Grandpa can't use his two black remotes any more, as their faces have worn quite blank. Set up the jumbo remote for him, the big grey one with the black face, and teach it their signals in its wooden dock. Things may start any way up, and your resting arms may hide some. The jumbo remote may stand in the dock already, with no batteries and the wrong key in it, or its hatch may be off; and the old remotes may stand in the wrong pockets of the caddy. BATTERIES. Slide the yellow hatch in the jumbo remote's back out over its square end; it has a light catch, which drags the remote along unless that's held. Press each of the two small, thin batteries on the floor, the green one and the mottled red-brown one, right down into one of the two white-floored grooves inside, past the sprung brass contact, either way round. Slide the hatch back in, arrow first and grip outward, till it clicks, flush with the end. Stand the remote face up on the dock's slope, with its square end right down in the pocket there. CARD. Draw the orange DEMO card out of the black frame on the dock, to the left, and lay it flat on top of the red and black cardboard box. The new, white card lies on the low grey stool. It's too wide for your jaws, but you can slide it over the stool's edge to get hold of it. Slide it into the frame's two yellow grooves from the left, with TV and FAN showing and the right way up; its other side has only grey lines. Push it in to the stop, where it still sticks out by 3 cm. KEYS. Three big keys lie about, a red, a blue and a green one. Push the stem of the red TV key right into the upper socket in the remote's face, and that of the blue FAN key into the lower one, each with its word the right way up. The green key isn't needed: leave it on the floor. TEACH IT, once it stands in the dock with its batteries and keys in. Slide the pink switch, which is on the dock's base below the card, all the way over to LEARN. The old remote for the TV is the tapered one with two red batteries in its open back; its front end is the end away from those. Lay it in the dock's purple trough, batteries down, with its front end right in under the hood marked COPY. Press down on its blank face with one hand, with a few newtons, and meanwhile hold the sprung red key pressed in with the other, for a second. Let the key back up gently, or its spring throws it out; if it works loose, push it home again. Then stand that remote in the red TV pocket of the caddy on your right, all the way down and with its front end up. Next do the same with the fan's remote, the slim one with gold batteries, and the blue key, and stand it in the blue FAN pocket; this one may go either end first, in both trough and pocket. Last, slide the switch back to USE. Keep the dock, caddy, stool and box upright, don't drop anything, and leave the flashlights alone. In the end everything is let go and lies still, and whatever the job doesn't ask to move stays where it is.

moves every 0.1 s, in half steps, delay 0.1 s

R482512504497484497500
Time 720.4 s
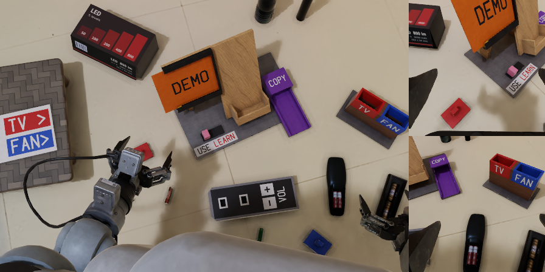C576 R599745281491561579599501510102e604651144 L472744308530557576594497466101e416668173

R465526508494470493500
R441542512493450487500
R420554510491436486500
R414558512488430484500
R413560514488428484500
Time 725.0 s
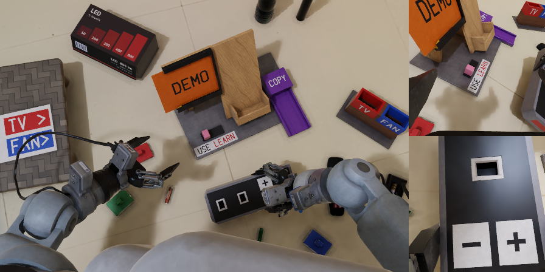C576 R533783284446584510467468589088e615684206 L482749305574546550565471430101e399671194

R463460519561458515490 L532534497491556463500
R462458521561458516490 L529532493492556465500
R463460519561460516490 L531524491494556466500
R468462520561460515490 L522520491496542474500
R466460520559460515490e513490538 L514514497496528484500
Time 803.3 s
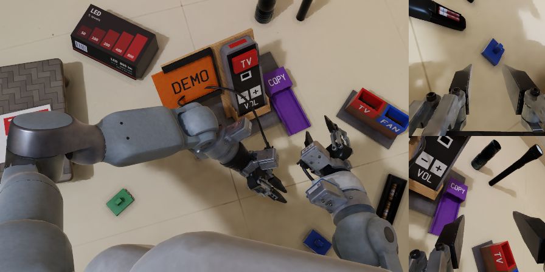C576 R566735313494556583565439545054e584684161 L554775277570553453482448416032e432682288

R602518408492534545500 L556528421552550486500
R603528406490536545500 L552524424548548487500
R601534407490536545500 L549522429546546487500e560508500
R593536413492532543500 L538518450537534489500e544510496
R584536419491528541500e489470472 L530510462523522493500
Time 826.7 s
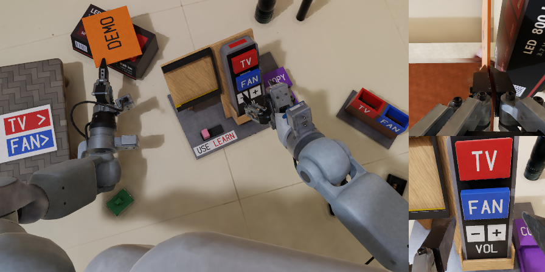C576 R532752344466560572590500543072e612686218 L436767370496501600500600499003e411689260

L502534491499502502498
L498530492
L497522497
L500518498
L500510500
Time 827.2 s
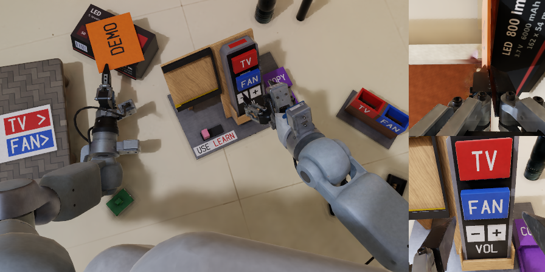C576 R532752344466560572590500543072e612686218 L437773369497501600500600499003e417692260

L498504500
L500502500
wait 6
L500500500500500498518
L500500500500500498518
L500500500500500500514
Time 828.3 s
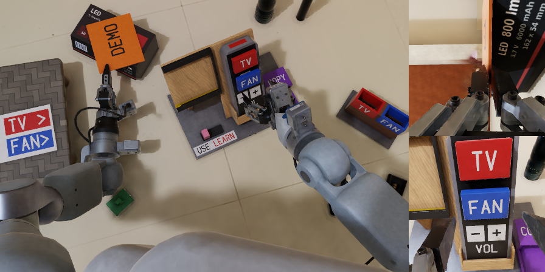C576 R532752344466560572590500543072e612686218 L437774369497501600500600499010e418692260

L498500500500500500505
L498500500
hold
hold
L502498473
L504494448500502498500
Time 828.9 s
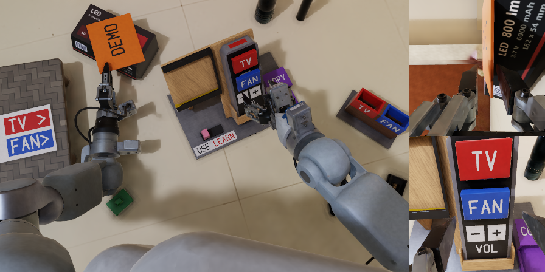C576 R532752344466560572590500543072e612686218 L437774369497501600500600499020e416691259

L494480432490500494500
L480462431483498496500
L446438445458490495514
L419430453433482493514
L407414460425482489521e353290504
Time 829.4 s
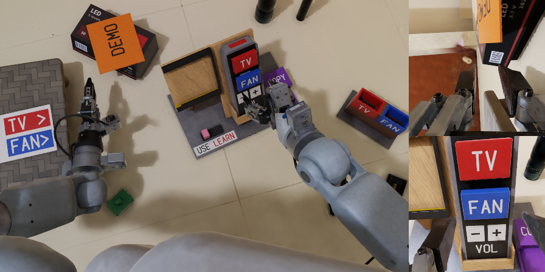C576 R532752344466560572590500543072e612686218 L424767355490524597500597476028e393674254

L412418457423484485514e393282507
L410436457426486482520
L403448463428486482514
L390464462428490482520
L386474459425492478514
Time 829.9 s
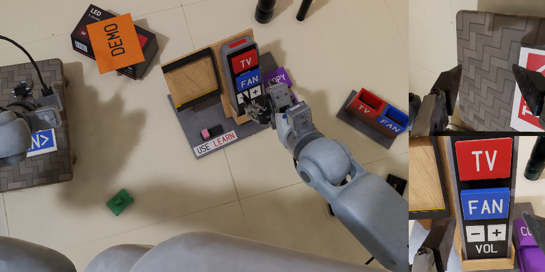C576 R532752344466560572590500543072e612686218 L397755341486583554519556419057e371627255

L377488449424496481510
L381492448424498481500
L412492465448498489500
L435492476463498492500e508550517
L451498476469500491500
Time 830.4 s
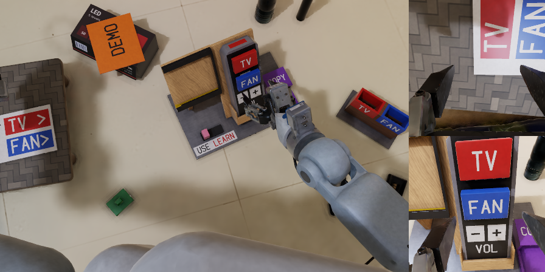C576 R532752344466560572590500543072e612686218 L376754329499600501523501403069e371625255

L473502490484500493500
L486500503
hold
hold
hold
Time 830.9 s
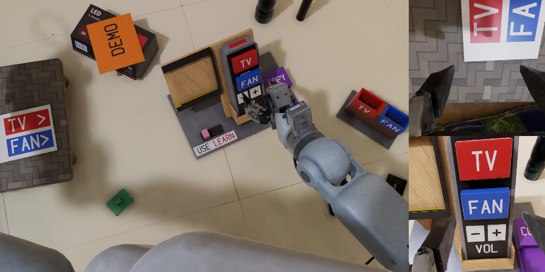C576 R532752344466560572590500543072e612686218 L371754327503600490523490403069e372632258

L502526500
L504550499498498500500
L505570495
L499572496
L495552497
L495534497
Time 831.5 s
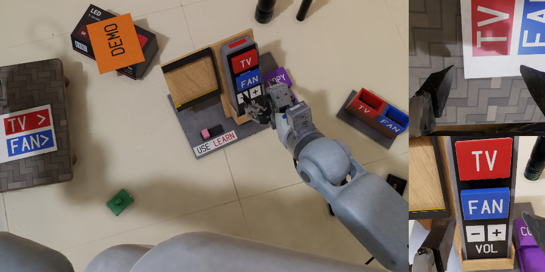C576 R532752344466560572590500543072e612686218 L372767327503599490523489403069e375640260

L495524497
L497522495
L498512482500498502500
L499506467499494502500
L506502455498486500500
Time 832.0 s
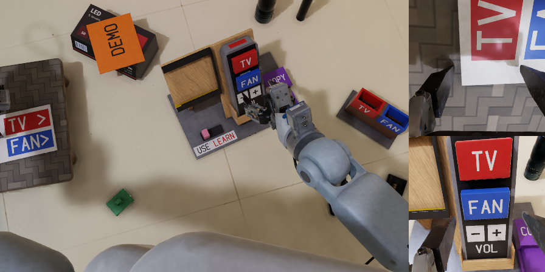C576 R532752344466560572590500543072e612686218 L372771325502600490525490404069e375642260

L511504452498480500500
L512504446498476500500
L516502445498472500500
L515502443498470500500
L522504446498470500500
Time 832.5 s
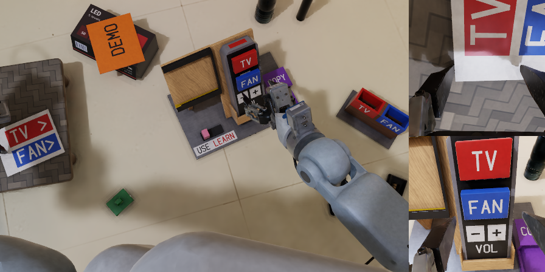C576 R532752344466560572590500543072e612686218 L374771314505600491547490412070e372634256

L524504445498470500500
L527502449498470499500
L527502449496472501500
L529502448498472500500
L537504448498472499500
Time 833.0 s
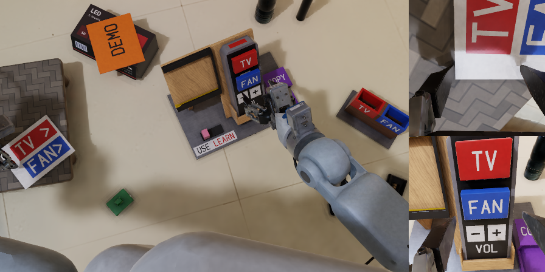C576 R532752344466560572590500543072e612686218 L380771303507600493571490430070e370625253

L535504449496472501500
L541502456498470500500
L541502456498470499500
L543502455496470499500
L542502461498470500500
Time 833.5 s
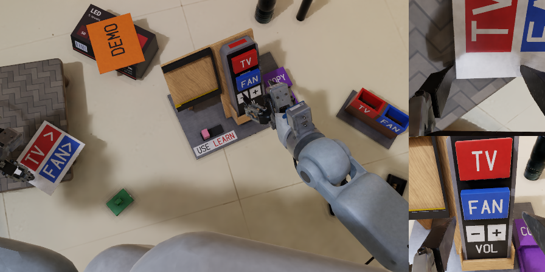C576 R532752344466560572590500543072e612686218 L390771294509599496588490454070e370619253

L540502468498474500500
L534502471498476500500
L519500483500486500500
L507500488
L498502492
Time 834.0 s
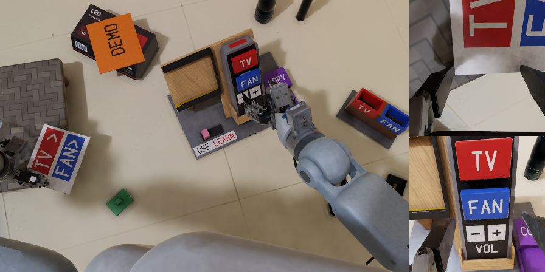C576 R532752344466560572590500543072e612686218 L397771289510599498596490473070e370617253

L501502494
L501502494
L501502494
L499502496
hold
hold
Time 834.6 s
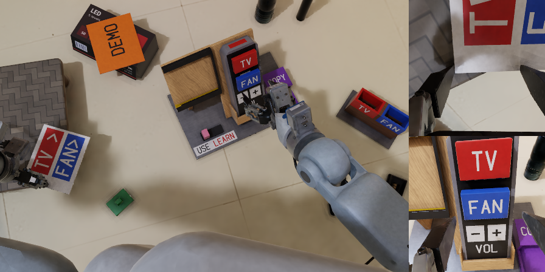C576 R532752344466560572590500543072e612686218 L397772289510599498596490473070e370615253

L488482494499502502500
L475464491497502503500
L487450489502488489495
L506446482508472473495
L514478470514460462487
L521510468518452453490
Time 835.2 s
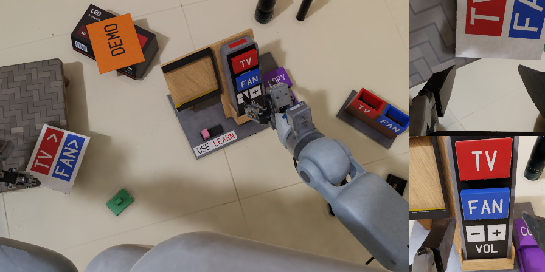C576 R532752344466560572590500543072e612686218 L397762287524597505596477485064e371606254

L516526461517450451485
L511526467517450451489
L512526471519450450484
L512526471519450450489
L512524471519452450486
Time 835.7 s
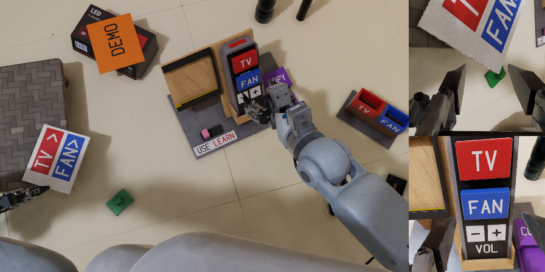C576 R532752344466560572590500543072e612686218 L406765282556571542572433519042e370622252

L513522474520452452491
L511518477520452454494
L511512479520454454500
L504508489515466466500e532586410
L499504494511476477500e526554420
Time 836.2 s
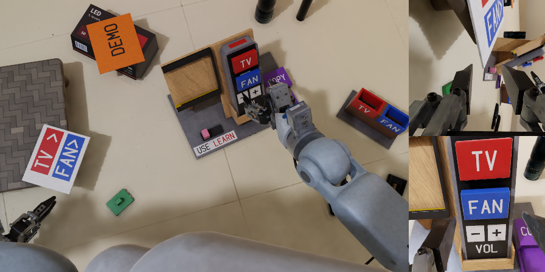C576 R532752344466560572590500543072e612686218 L412769277555534576523406526031e375653237

L483496506508486492500
L491500504
L492498508
L497498505
L499498502
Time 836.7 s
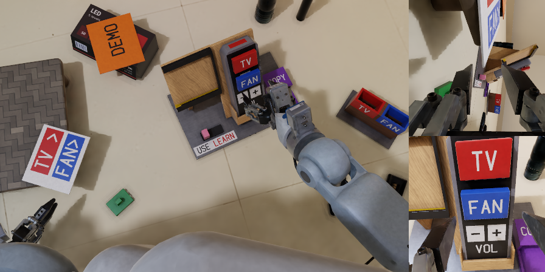C576 R532752344466560572590500543072e612686218 L411769276551528582515404524031e378659228

L499498504
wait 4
L509504514
L519508526501500498500
L525510537
L526514539e508512482
L520510534e505504476
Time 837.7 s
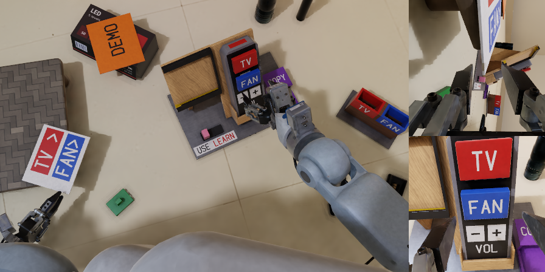C576 R532752344466560572590500543072e612686218 L415771282552527581514404523031e379661229

L511502528
L509488512498498500480
L510472506498500499480
L505464503500500498476
L503466503500498500486e485468489
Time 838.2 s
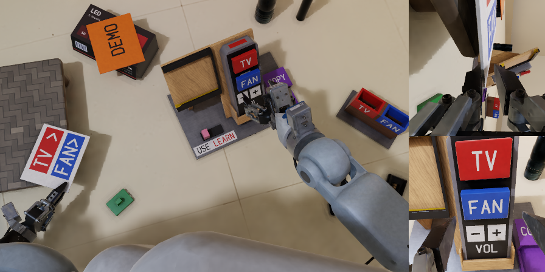C576 R532752344466560572590500543072e612686218 L418768287551527582514404523010e377658228

L502480500500498500495e491480486
L500492498
hold
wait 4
L501480504
L502460510502502501498
